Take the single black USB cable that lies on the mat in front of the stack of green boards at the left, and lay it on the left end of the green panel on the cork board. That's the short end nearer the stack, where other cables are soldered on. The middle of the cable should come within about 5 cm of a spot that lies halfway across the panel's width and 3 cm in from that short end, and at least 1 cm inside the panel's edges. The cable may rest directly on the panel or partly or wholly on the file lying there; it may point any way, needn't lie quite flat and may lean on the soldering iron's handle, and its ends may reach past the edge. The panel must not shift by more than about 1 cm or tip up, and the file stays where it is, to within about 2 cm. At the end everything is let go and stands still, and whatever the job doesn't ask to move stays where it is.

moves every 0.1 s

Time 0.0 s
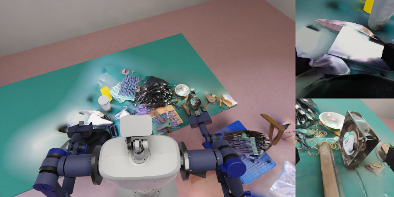C559 R586802408496537593595474515082e612788256 L374802383496562578600499506082e377788245

L503500503500498499500e506504506
R498499500 L514501512498494496500e522512521
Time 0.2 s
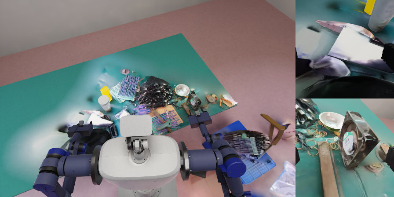C559 R587802408496537593595474515082e613788256 L375802385495563578600498509082e379790248

R498499500 L528498524497490492500e540520542
R498499500 L540489533497487489500e555520558
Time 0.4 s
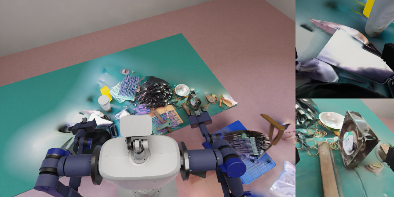C559 R587802408496537593595474515082e613788256 L382801391492565576598492518082e388794259

R498499500 L549476537498486489500e562514568
R498499500 L554463536499486489500e563505571
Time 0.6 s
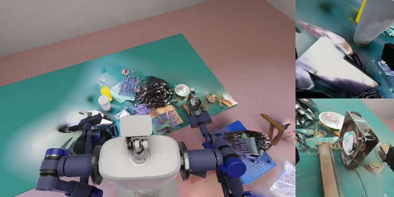C559 R587802408496537593595474515082e613788256 L392795399489567574595484529082e400796274

L552456530500488489500e558495565
L543458521501491491500e546490550
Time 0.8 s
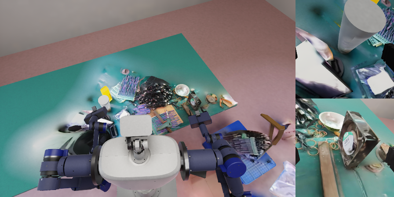C559 R587802408496537593595474515082e613788256 L402786405487567573590477537082e411795287

L527472511501494495500e528492530
L511489503e511496511
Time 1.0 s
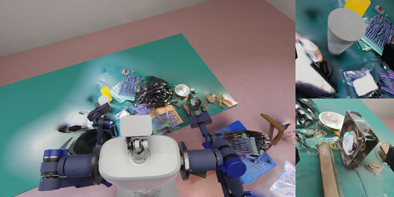C559 R587802408496537593595474515082e613788256 L407781407487567573588475539082e415794292

L503499500
hold
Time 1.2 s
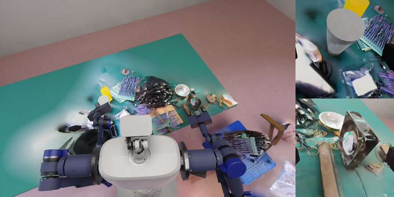C559 R587802408496537593595474515082e613788256 L407781407486567573588475539082e416794293

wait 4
L503501501e501500502
L509504506499501499500e501499507
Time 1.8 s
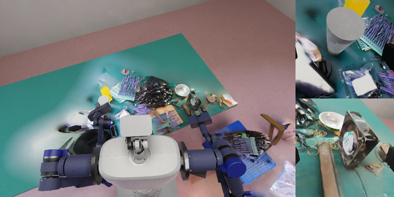C559 R587802408496537593595474515082e613788256 L408782407487567573588475540082e416794293

L516508513497502498500e502499514
L524511519497502497500e503498520
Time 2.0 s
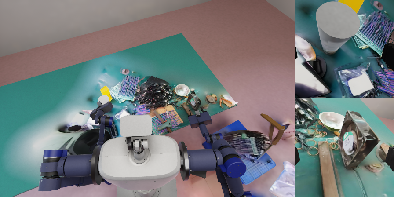C559 R587802408496537593595474515082e613788256 L412784411489569571588474539082e416793297

L531514524496502496500e503497523
L535518527495502496500e503495528
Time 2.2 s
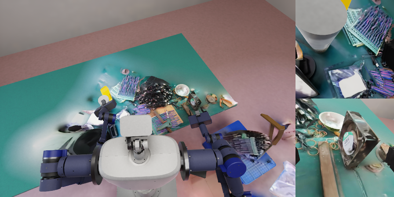C559 R587802408496537593595474515082e613788256 L419788416492572569588472539082e417792302

L539520530494502495500e503493532
L541523530492502495500e504491535
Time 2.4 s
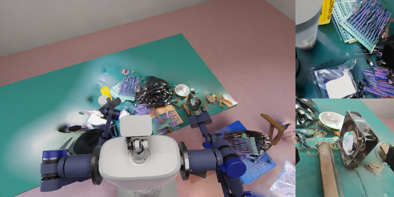C559 R587802408496537593595474515082e613788256 L428793423496576565587471539082e417791309

L542524530491501495500e505488538
L541524529490500495500e505486539
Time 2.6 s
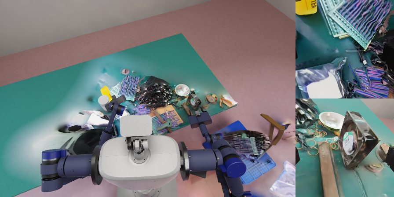C559 R587802408496537593595474515082e613788256 L436799430500581559586470542082e418788317

L539524527490499495500e505484540
L537524524489498495500e505481539
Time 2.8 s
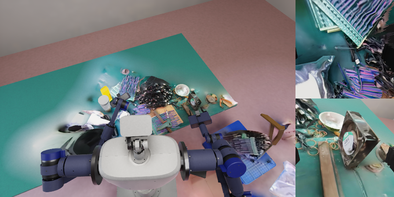C559 R587802408496537593595474515082e613788256 L444805435502585552584470545082e419784325

L533524520488497496500e505478539
L528522518487495497500e505476539
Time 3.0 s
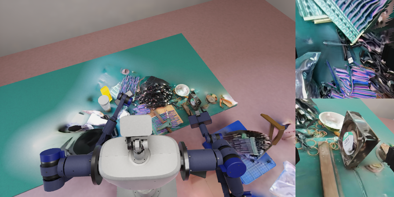C559 R587802408496537593595474515082e613788256 L451811440503590543581472551082e419780334

L523520514487494497500e505474537
L519517511488493498500e505474534
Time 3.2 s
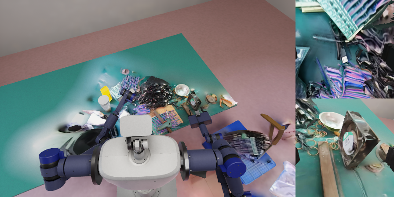C559 R587802408496537593595474515082e613788256 L455816442504594534578476558082e420774341

L514515507488492499500e505472531
L510512505488492499500e504472529
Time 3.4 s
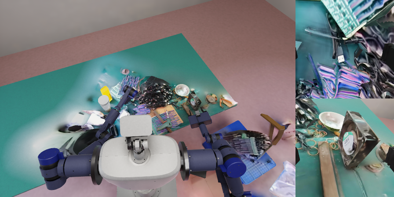C559 R587802408496537593595474515082e613788256 L458820443503597525573481565082e421768348

L507509503489492499500e504473526
L504507500490492500500e504475521
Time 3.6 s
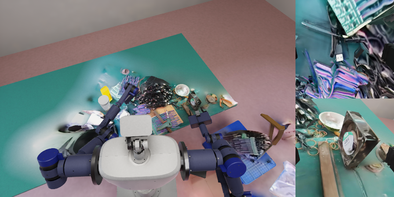C559 R587802408496537593595474515082e613788256 L459822444502598517568486572082e422763353

L503505499491492500500e504477518
L501503498492493500500e503480515
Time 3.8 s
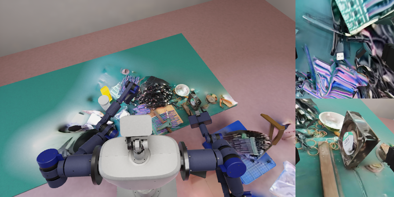C559 R587802408496537593595474515082e613788256 L459823443501599511564491577082e422758357

L500501498494494500500e502484511
L500500499496496500500e502489508
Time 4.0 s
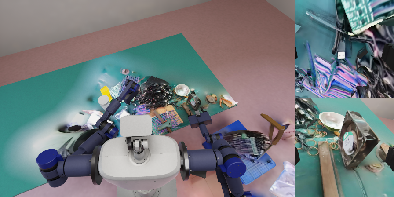C559 R587802408496537593595474515082e613788256 L459823443501600507561493579082e422755359

L500500499498498500500e501493504
Le500498501
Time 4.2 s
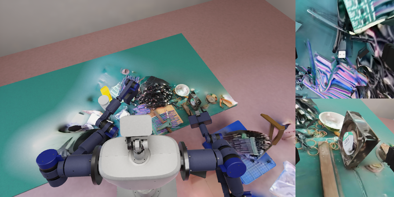C559 R587802408496537593595474515082e613788256 L459823442501600505559495580082e423754360

hold
hold
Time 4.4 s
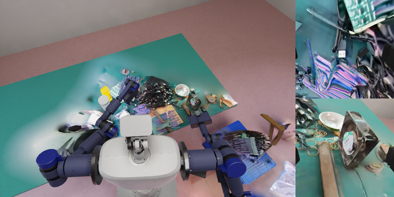C559 R587802408496537593595474515082e613788256 L459823442501600505559495580082e423754360

hold
hold
L504504498500500500476
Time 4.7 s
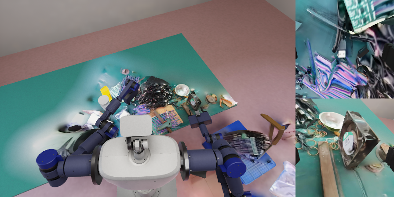C559 R587802408496537593595474515082e613788256 L460824442501600505559495580076e423754359

L507509496500501500476
L507510495500502500488
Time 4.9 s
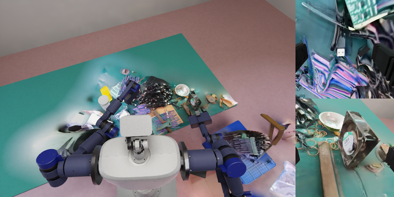C559 R587802408496537593595474515082e613788256 L461825442502600505560495580061e424754359

L507510495
L506509497
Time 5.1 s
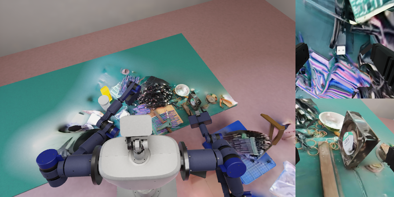C559 R587802408496537593595474515082e613788256 L463828441502600505560495579059e424754358

L504509498500502500500
L501508499
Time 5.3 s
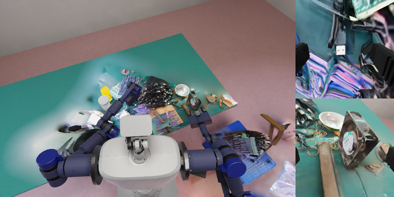C559 R587802408496537593595474515082e613788256 L463830440502600505561495579059e425754358

L500507499
L500508499
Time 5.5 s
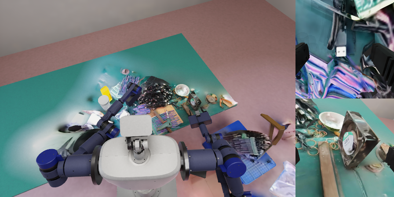C559 R587802408496537593595474515082e613788256 L463831440502600505561495579058e425754358

L500508500
L501507500
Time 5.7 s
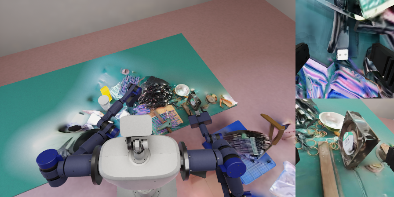C559 R587802408496537593595474515082e613788256 L463833440502600505561495579058e425754358

L500507500
L500505500e497497503
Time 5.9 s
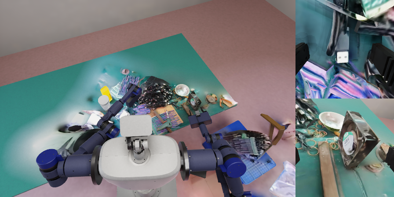C559 R587802408496537593595474515082e613788256 L464834440502600505562495578058e425754358

L500504500
L499503500500500500492
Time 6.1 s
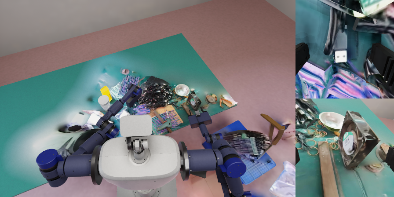C559 R587802408496537593595474515082e613788256 L464835440502600505562495578056e424754359

L499502499500500500492
L499502499500500500491
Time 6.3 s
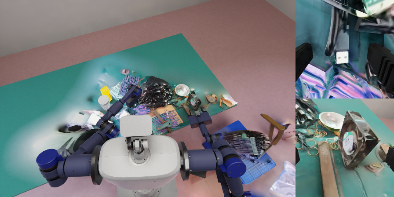C559 R587802408496537593595474515082e613788256 L464835440502600505562495578052e424754359

L499502500500500500493
L500501500500500500460
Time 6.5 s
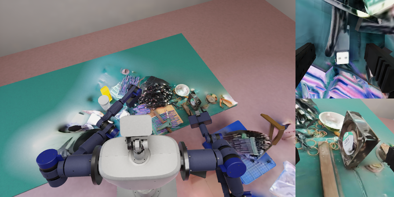C559 R587802408496537593595474515082e613788256 L464836440502600505562495578042e424754358

L500500500500500500460
L500500500500500500464
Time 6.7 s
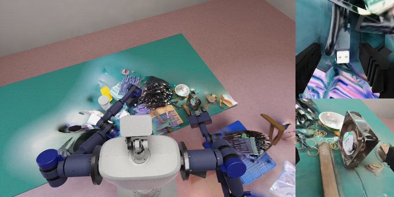C559 R587802408496537593595474515082e613788256 L464836440502600505562495578036e424754358

L500500500500500500465
L500500500500500500465
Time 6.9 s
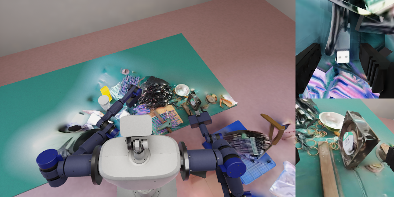C559 R587802408496537593595474515082e613788256 L464836440502600505562495578036e424754358

L500495500
L500490500
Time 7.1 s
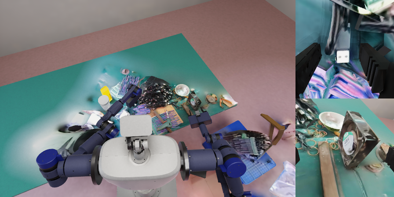C559 R587802408496537593595474515082e613788256 L464834440502600505562495578036e424754358

L501481499
L502473498
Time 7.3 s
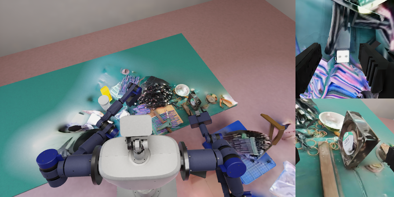C559 R587802408496537593595474515082e613788256 L464829440502600505562494578035e424755358

L506469493
L509469489e495503500
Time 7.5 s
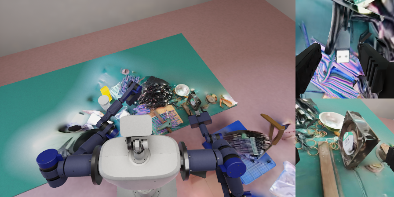C559 R587802408496537593595474515082e613788256 L466822438502600505562494578035e423756358

L513473484e496504498
L514477480
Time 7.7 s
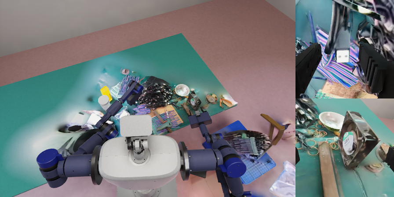C559 R587802408496537593595474515082e613788256 L468817434502600505562495579035e423757357

L513485483
L510490488
